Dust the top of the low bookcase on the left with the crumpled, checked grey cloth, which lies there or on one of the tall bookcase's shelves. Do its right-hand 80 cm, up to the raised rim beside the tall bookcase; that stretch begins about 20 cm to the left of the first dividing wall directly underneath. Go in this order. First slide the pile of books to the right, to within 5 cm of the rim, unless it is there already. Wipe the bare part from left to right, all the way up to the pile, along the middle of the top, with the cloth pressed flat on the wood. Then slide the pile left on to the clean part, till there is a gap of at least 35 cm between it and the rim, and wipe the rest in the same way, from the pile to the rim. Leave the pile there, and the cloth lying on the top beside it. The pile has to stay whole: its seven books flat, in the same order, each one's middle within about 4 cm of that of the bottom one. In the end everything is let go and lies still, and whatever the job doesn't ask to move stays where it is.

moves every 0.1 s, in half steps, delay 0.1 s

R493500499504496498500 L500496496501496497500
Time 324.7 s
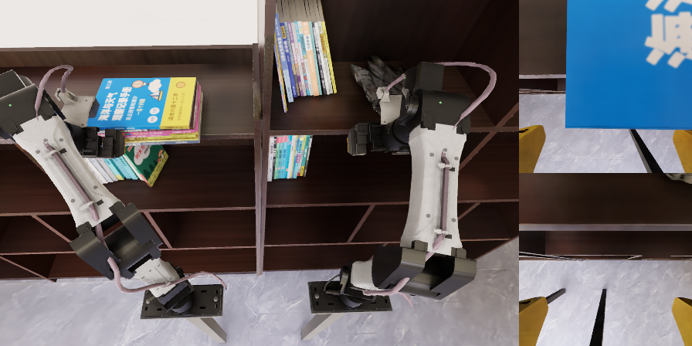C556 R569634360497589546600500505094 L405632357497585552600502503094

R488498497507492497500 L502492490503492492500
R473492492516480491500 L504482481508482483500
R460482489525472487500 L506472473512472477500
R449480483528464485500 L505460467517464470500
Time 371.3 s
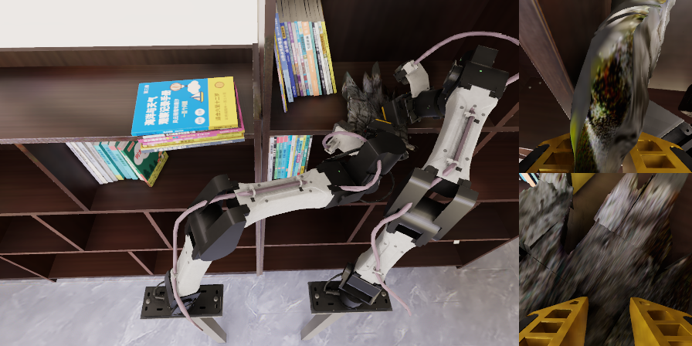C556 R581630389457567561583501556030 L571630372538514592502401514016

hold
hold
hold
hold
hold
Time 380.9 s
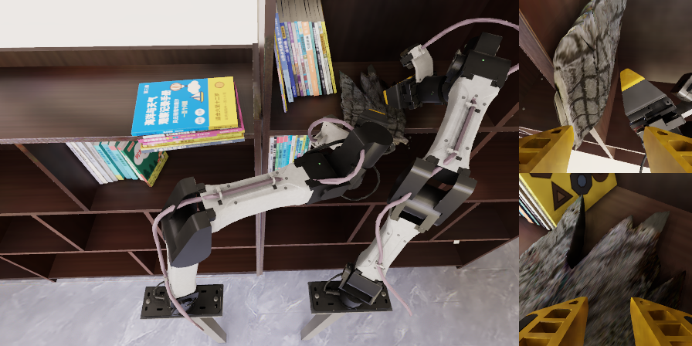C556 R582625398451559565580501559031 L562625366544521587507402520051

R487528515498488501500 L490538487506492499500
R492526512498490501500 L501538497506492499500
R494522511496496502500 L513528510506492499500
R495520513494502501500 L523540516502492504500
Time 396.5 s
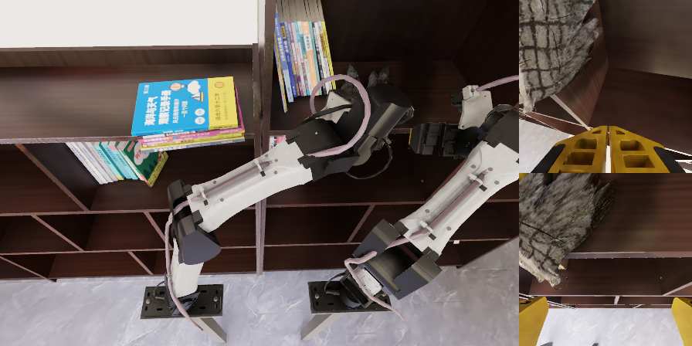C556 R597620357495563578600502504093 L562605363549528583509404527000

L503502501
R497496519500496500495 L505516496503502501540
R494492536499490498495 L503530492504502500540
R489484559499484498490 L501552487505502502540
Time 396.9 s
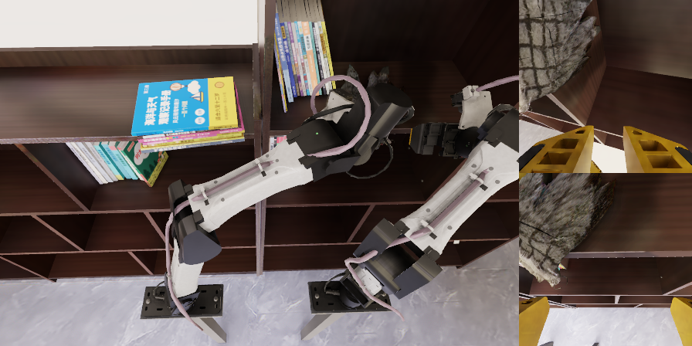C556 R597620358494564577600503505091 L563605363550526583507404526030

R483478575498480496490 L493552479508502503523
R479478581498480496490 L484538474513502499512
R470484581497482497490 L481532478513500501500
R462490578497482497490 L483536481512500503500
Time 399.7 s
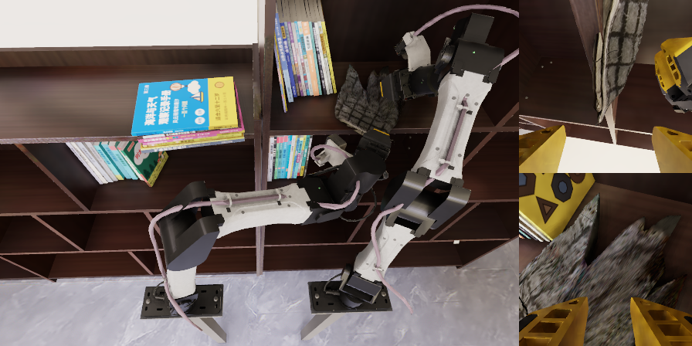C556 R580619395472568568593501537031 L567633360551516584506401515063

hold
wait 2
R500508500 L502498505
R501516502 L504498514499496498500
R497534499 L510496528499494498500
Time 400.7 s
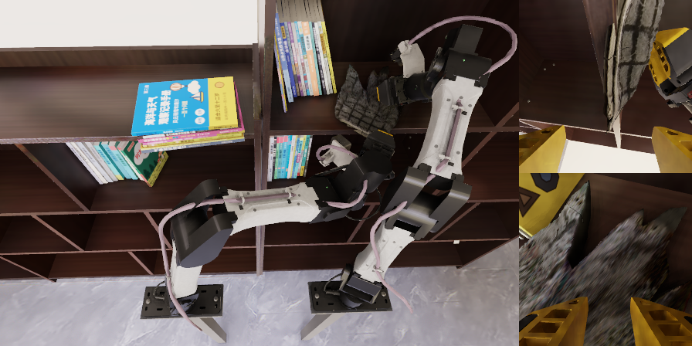C556 R581626399472568568593501537031 L570636363549517585507401515063

R490512483 L502478543501490493500
R492510482 L500480539501490493500
R493506484 L501480537499492494500
R493508484 L499482538500492496500
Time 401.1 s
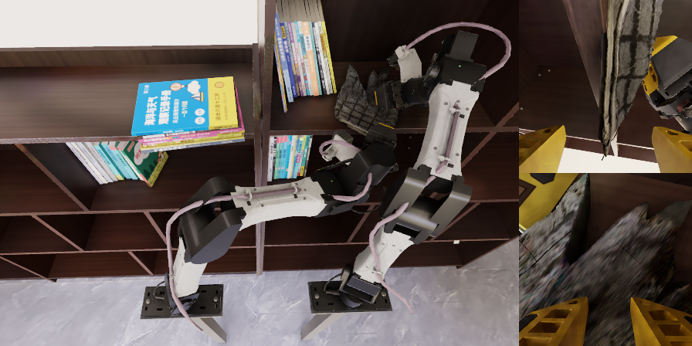C556 R580628399472568568593501537031 L572636368546516587506401515063

R493506484 L499480533499492494500
R493506484 L499480533501492493500
R493504484 L499482533501492493500
R493504484 L495482528499492494500
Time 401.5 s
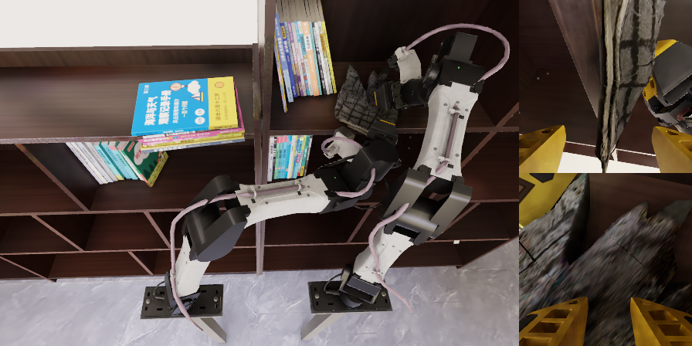C556 R580629399472567568593501537031 L573636370545516588506401515063

R493504484 L493480525499494494500
R493504484 L494478520501494493500
R494502487 L494480520501496493500
R497502493 L494480520499496494500
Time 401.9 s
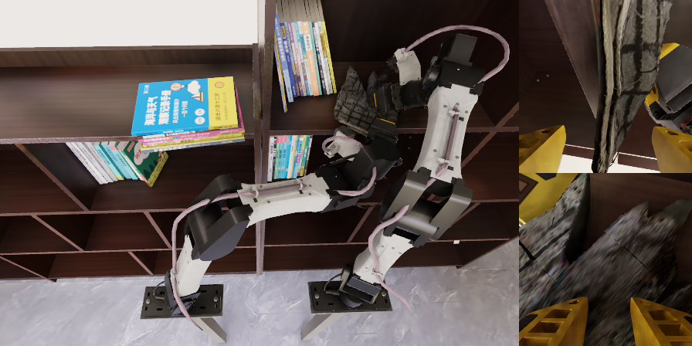C556 R580629397472567568593501537031 L573636371544516589506401515063

R498502496 L494480520499496494500
R498502496 L496484515499496494500
R498502496 L499494507
hold
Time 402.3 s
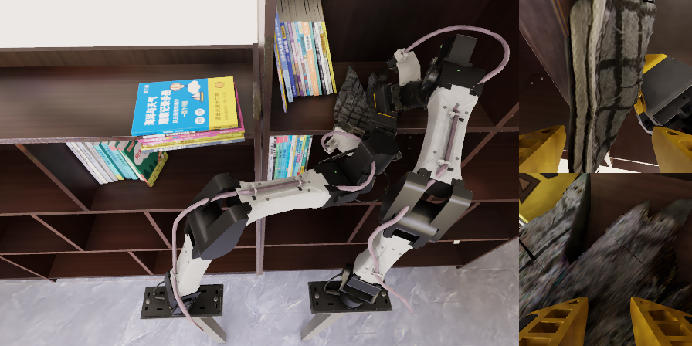C556 R579629397472567568593501537031 L572633373543514589503401514063

hold
hold
hold
hold
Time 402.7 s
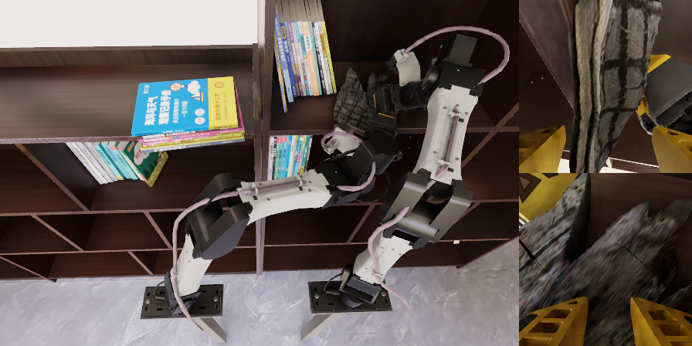C556 R579629397472568568593501537031 L572633373542515589503401515063

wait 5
L499492498500500500495
L500484496500500500495
L500478496502500499490
L501476493501502497490
R502500495500498500500 L501484493502502499490
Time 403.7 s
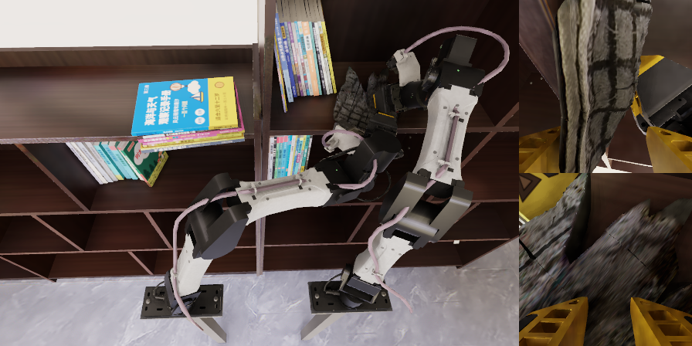C556 R579629397472568568593501537031 L572632374542515590503401515053

R502500490500496500500 L501488493502502499490
R501500478500492500500 L501488493502502499490
R501500469502488499500 L501488493502502499494
R502500475502488499500 L501488493
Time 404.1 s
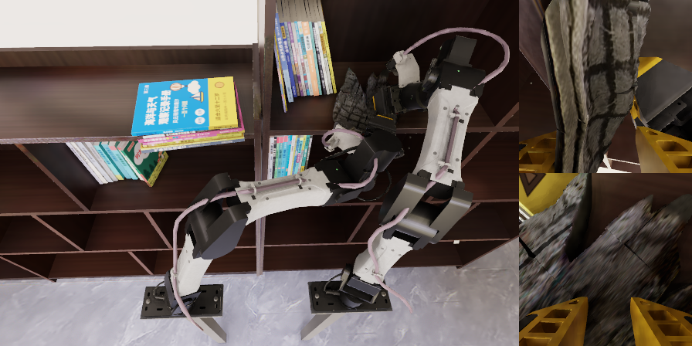C556 R579630394471569567592502539031 L572632374542515590503401515038

R506500478504488498500 L501488493
R504500481504488500500 L501490493
R504500479504488500500 L501490493
R504500479504488500500 L500490496
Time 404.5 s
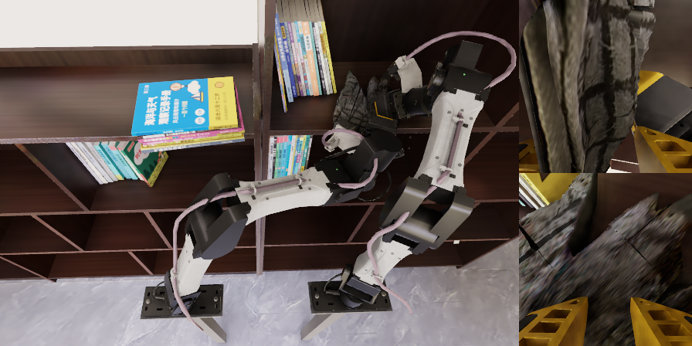C556 R579630390468569565591502542031 L572632374542515590503401515037

R502500486503490501500 L498490496
R500500485503490501500 L498490496
R499500483503490501500 L499490498
R498500481503490501500 L497490499
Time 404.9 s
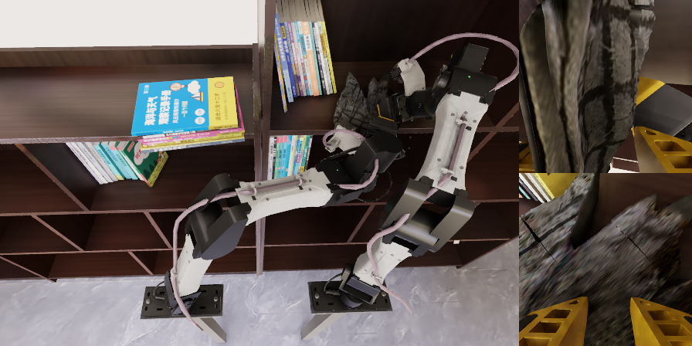C556 R580629389467568565589500545031 L573632373542515589504401515037

R496500482501490502500 L496490502
R495498489502490504500 L496490502
R493498494502492504500 L498492501
R492496497503494503500 L498492501501500497495
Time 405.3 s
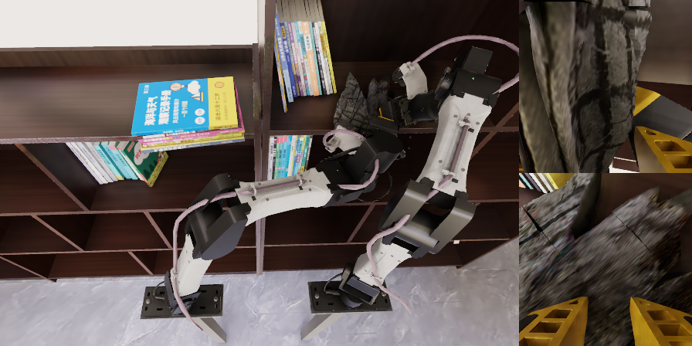C556 R580630386466569564589500547031 L572631373542515589504401515037

R493496499503494503500 L498494501499500498495
R494496496502494505500 L498496501499500498490
R495498498502496504500 L498498501499500498490
R496498500 L499500503500500500490
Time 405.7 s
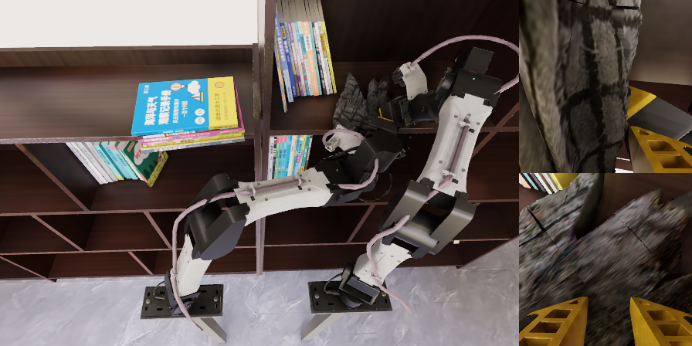C556 R580630386465568564588500548031 L572630373542514589503401514026

L501504502500500500490
L501504502498500501493
L501504502
hold
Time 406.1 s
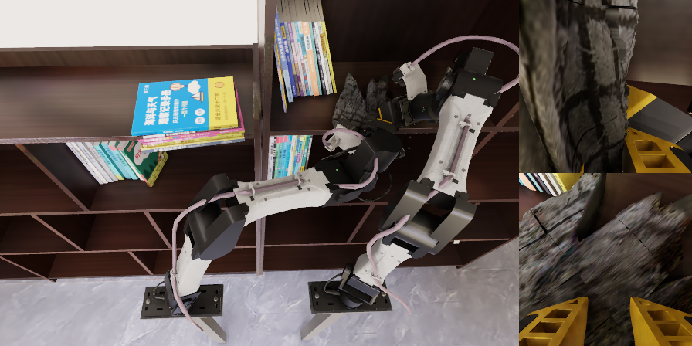C556 R579629386463567564587501549031 L572630373542514590503401514015

hold
hold
hold
hold
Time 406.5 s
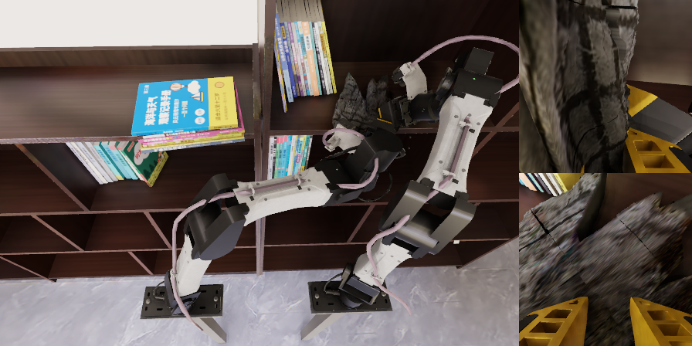C556 R579629386463567564587501549031 L572630373542515589503401514015

hold
hold
L501502502500500500495
L501502502500500500495
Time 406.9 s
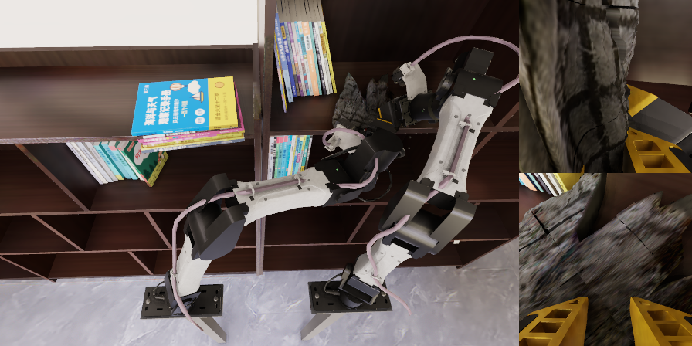C556 R579629386463567564587501549031 L572630373542515589503401515014

hold
hold
hold
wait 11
L500502500500500500522
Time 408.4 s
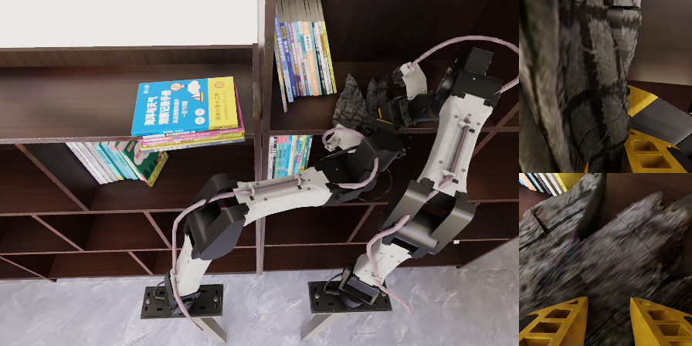C556 R579629386463567564587501549031 L572630373543515589503401515012

L500502500500500500522
L500500500502500499511
L501504497
L503506497
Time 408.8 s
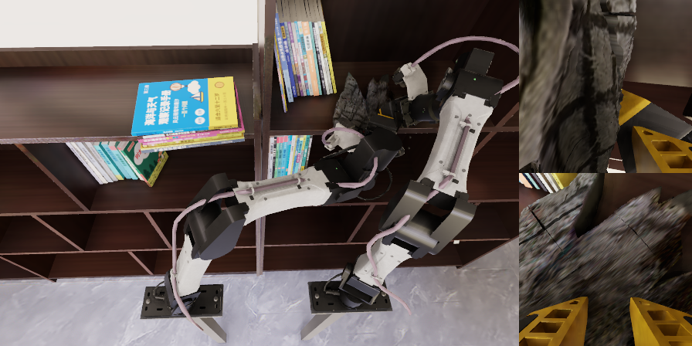C556 R580630386464568564588501548030 L572629373542514590502401514033

L503508497
L503508497
L503508497
R501498497501496502500 L498508496
R504500494501494502500 L497508497
R503498492503490501500 L492508497
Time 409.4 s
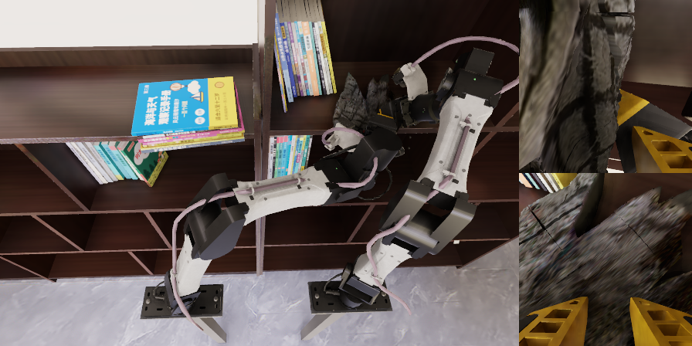C556 R580630385464568564588501548030 L572629373542513590502401514033

R504498489504486500500 L488510499
R504496494504486500500 L486508498
R501494502506488499500 L486504498
R497492508506492499500 L487498499
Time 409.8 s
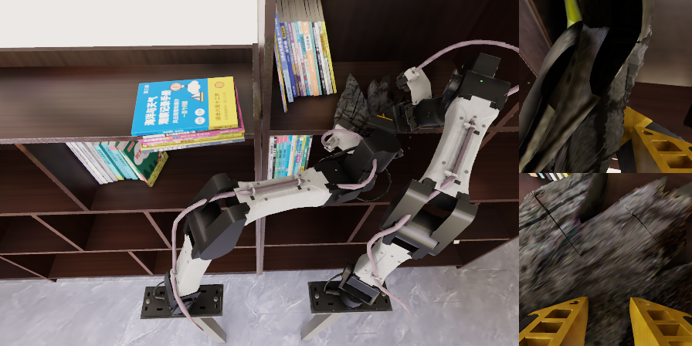C556 R581631382462569562586502550030 L572631373542514590502401514033

R498492510506494499500 L487496499498500501495
R498492510504494500500 L487496499498500501495
R500492509504494500500 L488496499498500501490
R500492509 L488494499500500500490
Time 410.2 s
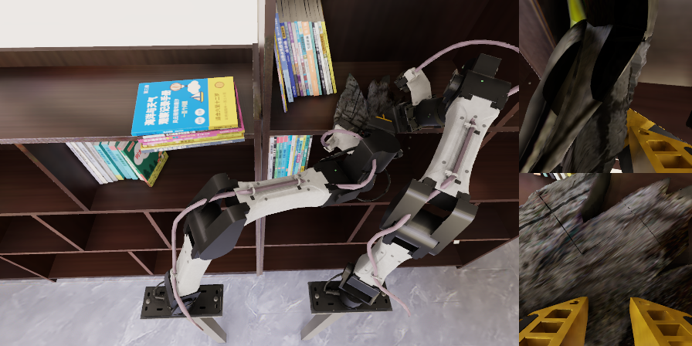C556 R581631382461569561585502552030 L572631373542514590503401514027

R501494508 L490492498499500498490
R503496507 L494492496499500498490
R504500505 L497494497500500500491
R505502502 L497496497500498500493
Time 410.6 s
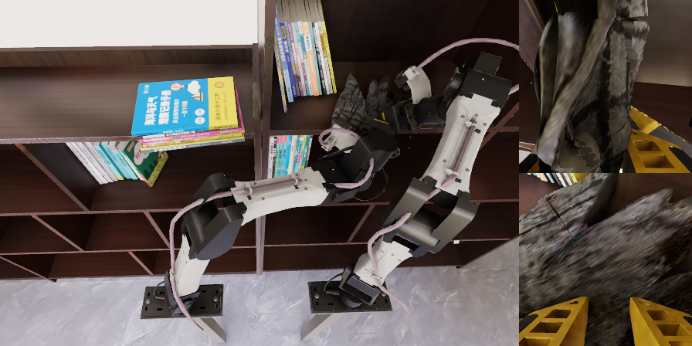C556 R580630383459567562584502554030 L571631373543515589503401515014

R505502502 L499496498501498497494
R505502502 L499496498501498497495
R503502503 L499496498499498498495
L499496498500498500505
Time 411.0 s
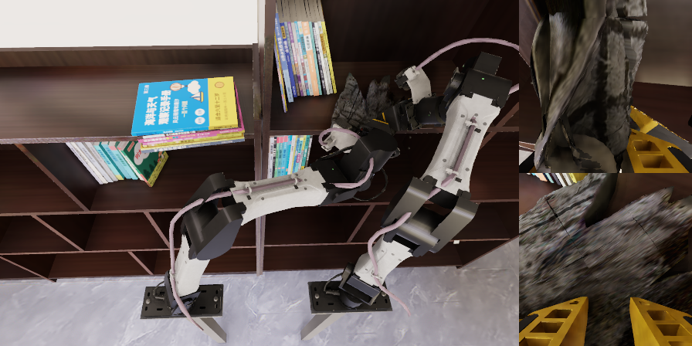C556 R580630383459567562584502554030 L570631373543515589504401515014

L499496498
L499496498
L499496498
L499496498
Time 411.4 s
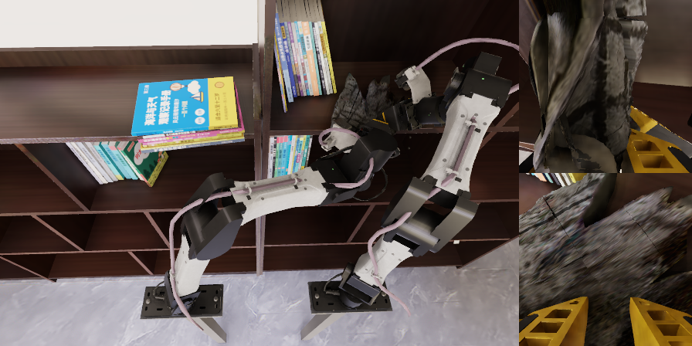C556 R580630383459567562584502554030 L570631373543515589504401515014

hold
hold
hold
hold
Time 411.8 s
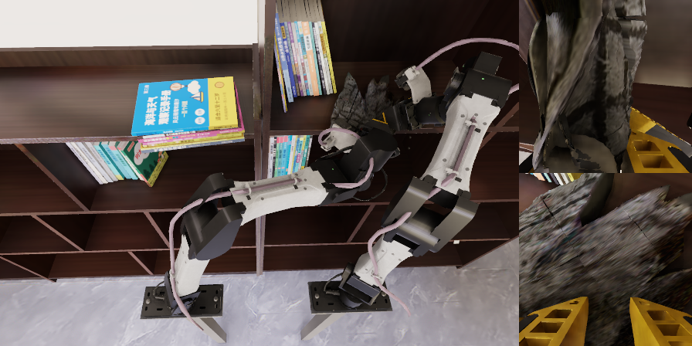C556 R581630383459567562584501554030 L570631373542515589504401515014

hold
hold
L503496501
L503496501
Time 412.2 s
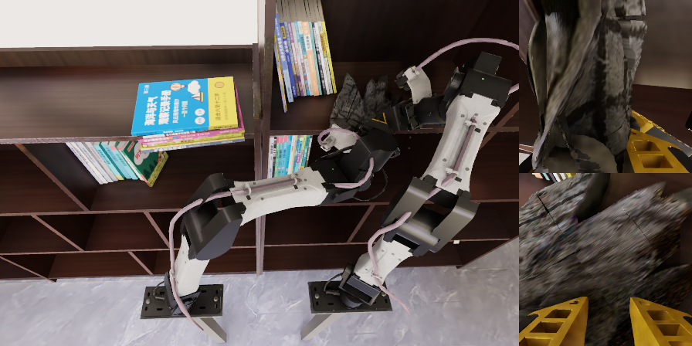C556 R581630383460568562584501554030 L570631373541515590504401515014

L503496501
L504496498
L504498498
L504498498
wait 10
R505484498502502504500
R514468498503504503500
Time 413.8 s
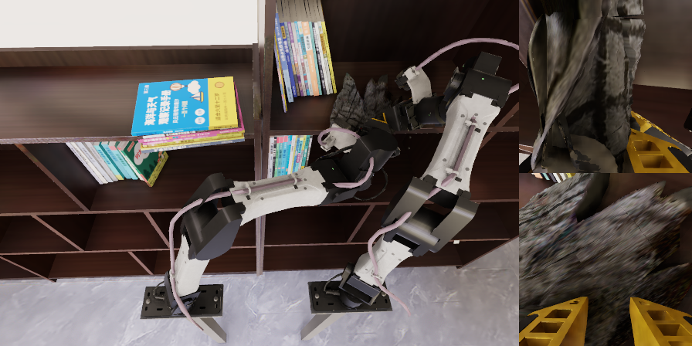C556 R581630383460568562584501554030 L570630373541515590503401515014

R529446491507508506500
R543432483511514506500 L500508500
R553438468511524506500 L500508500
R554452454509532505500 L500508500
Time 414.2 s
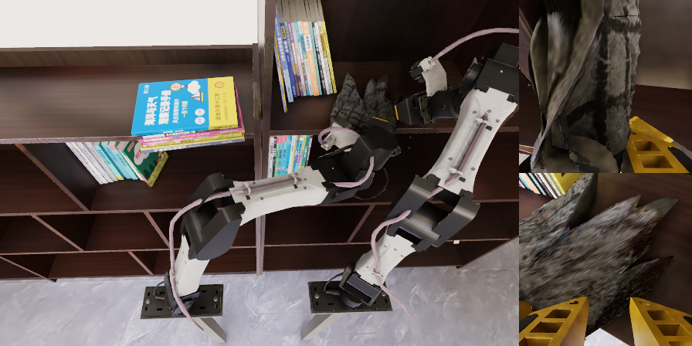C556 R587622382463566566588500548030 L570629373541514590502401514014

R540468456504528505500 L500508500
R531468442505532502540 L500508500
R529472432504536500540 L500508500
R523482439503532501540 L500508500
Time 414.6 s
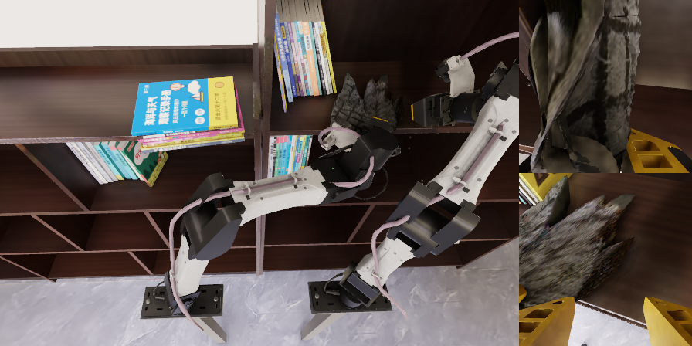C556 R595617376474563573594500533060 L570629373541514590502401515014

R512498442499530503525 L500508500
R504514446497526503513 L500508500
R504522446495526504500 L500508500
R502516451496522502500 L500508500
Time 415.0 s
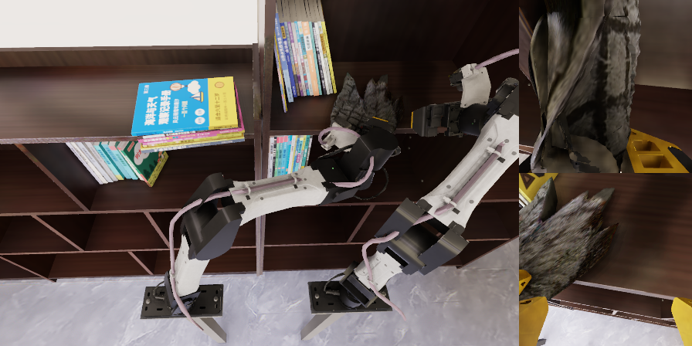C556 R598616367485561578598500519093 L570629373541514590502401515014

R499514459496518502500 L500508500
R500512471496514502500 L500506500
R500514476498512501500 L500506500
R500516476497512499500 L500506500
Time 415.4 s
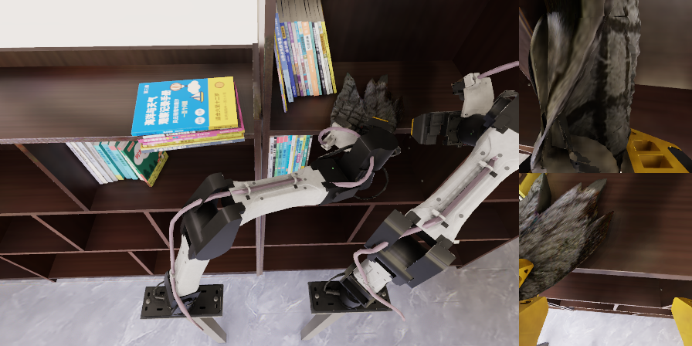C556 R598617362490561578599501512093 L570629373541514590502401515014

R499516472496512500500 L500506500
R498512470497510499500 L500506500
R499514472497510499500 L500506500
R498514477497510499500 L500506500
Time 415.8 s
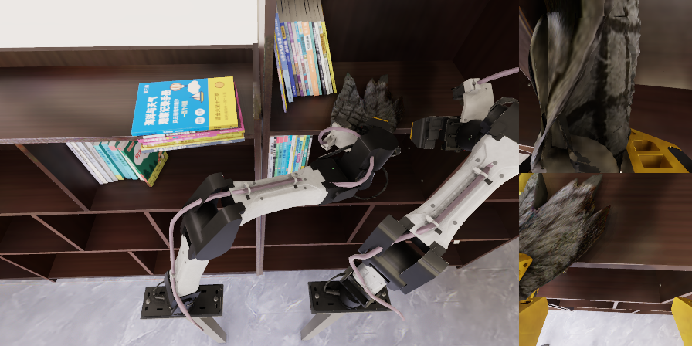C556 R598618359493561579600501508093 L570630373541514590502401515014

R499512483497508499500 L500506500
R501510487498506501500
R501510488
R501510488
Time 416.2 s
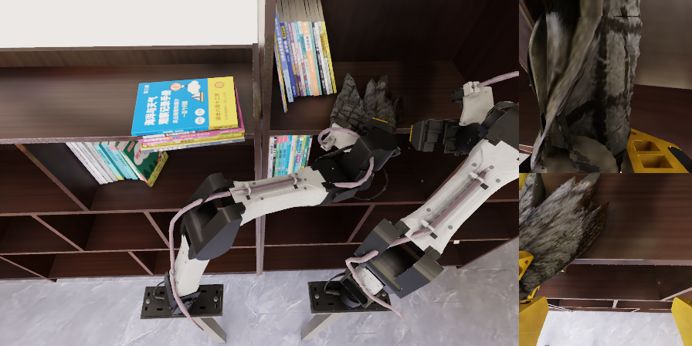C556 R597618358495561579600501506093 L570630373541515590503401515014

R500506491
R499502494
hold
hold
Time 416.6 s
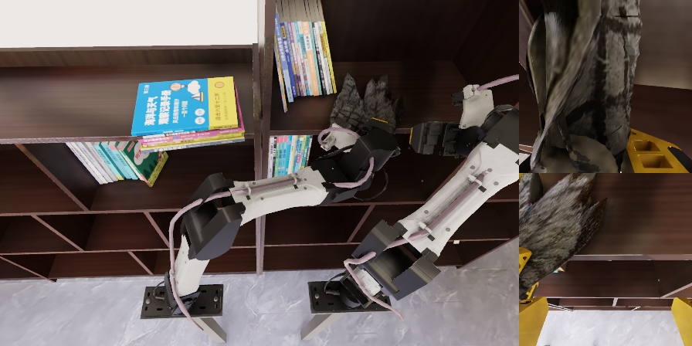C556 R597619357496562579600501504093 L570630373541515590503401515014

hold
hold
hold
hold
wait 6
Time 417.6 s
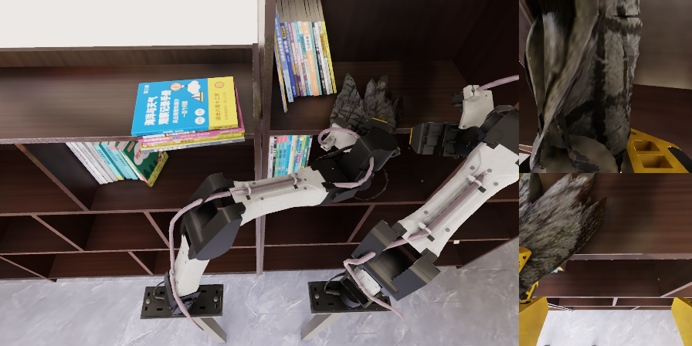C556 R597619357496562578600501504093 L570630373541515590503401515014

hold
hold
hold
hold
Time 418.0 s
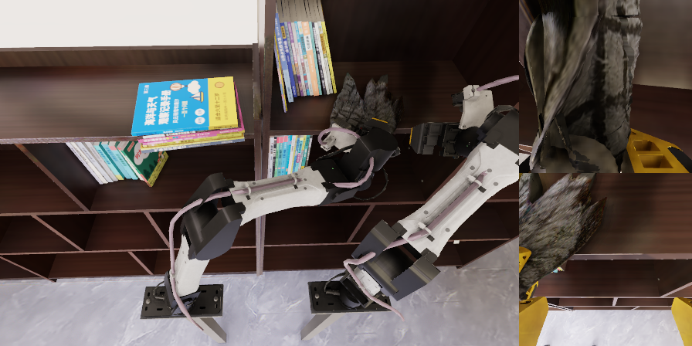C556 R597619357496562578600501504093 L570630373541515590503401515014

hold
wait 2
L500494500500502500500
L499486498497502499500
L498470495496504500500
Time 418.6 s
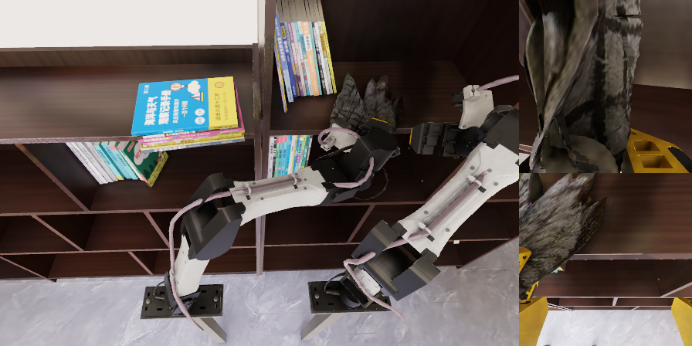C556 R597619357496562578600501504093 L570631373542515590503401515014

L495450493493506499500
L494432492494508496500
L493416490494510492500
L491404491493510490500
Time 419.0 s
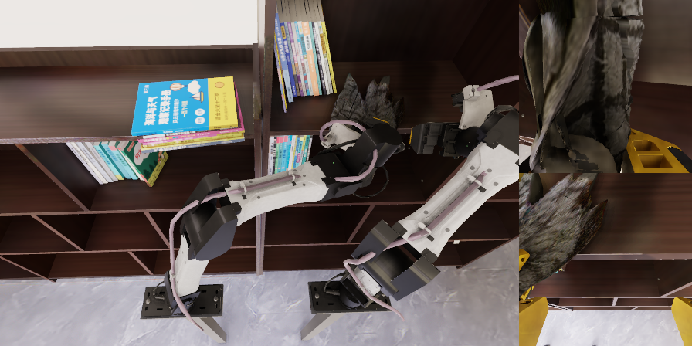C556 R597619357496562578600501504093 L570630372543523588510403520014

L490394493494508485500
L488386497496506482500
L485392500495506485500
L486410502494504487500
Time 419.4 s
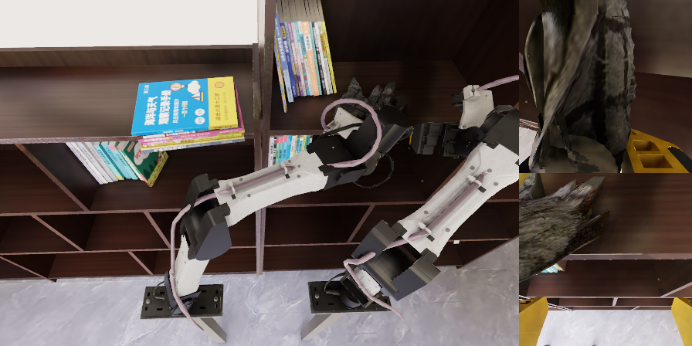C556 R597619357496562578600501504093 L569619369548528583513404525014

L490422507497502488500
L499456512498500490500
L504486514
L503500516
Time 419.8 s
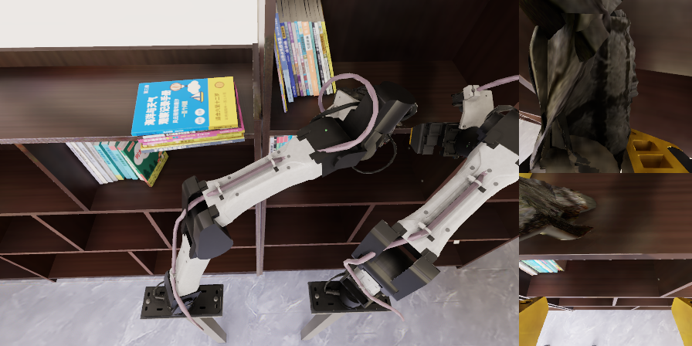C556 R597619357496562578600501504093 L568608368551528581509404527014

L501498517
L498494516
L498492516
L497494512
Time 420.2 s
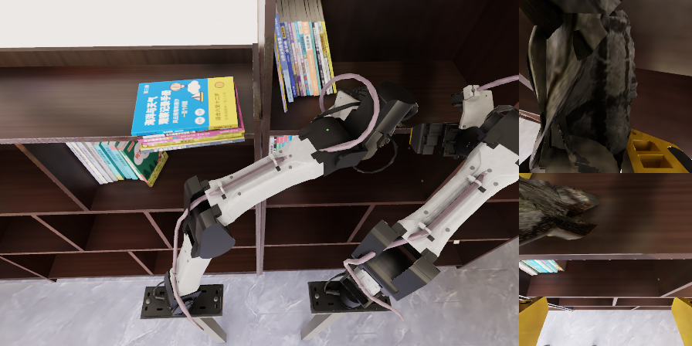C556 R597619357496562578600501504093 L568609368551528581509404528014

L499494507
L499496503
hold
hold
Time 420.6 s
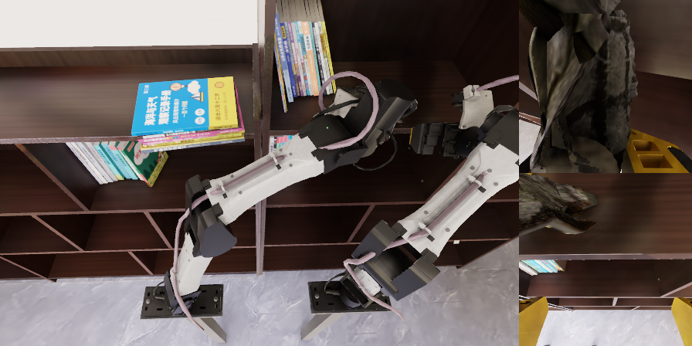C556 R597619357496562578600501504093 L568608370550528582508404528014

hold
L495492493500502500500
L489484485502504499500
L476466467504508498500
L462446449504510498500
L462442449505510498500
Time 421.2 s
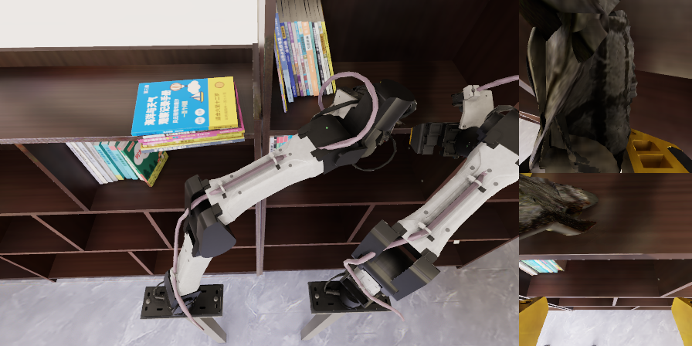C556 R597619357496562578600501504093 L567609369551529581509405528014

L456428441507512497500
L455430433508514499500
L464446433507514501500
L460446430506516499500
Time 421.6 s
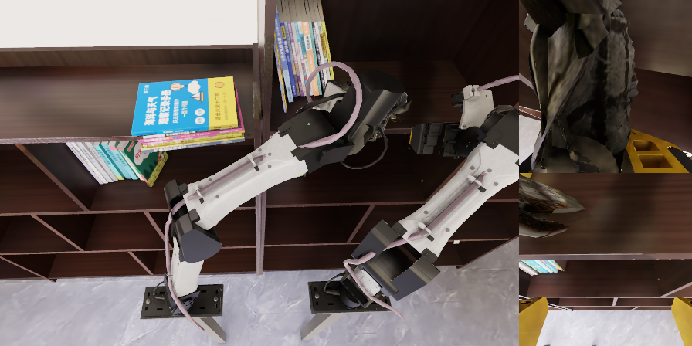C556 R597619357496562578600501504093 L561599364554526580507404527014

L451450430507514501500
L455458437507514501500
L447454436509512500500
L440458435507512501500
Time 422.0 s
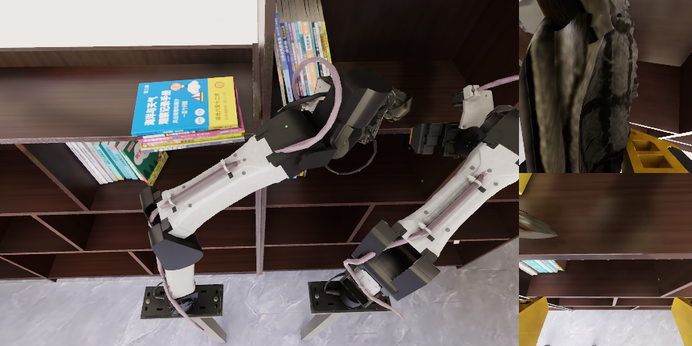C556 R597619357496562578600501504093 L554592356558524578507403524014

L434460431507510501500
L428460431507508501500
L423464436509508500500
L419470442509504500500
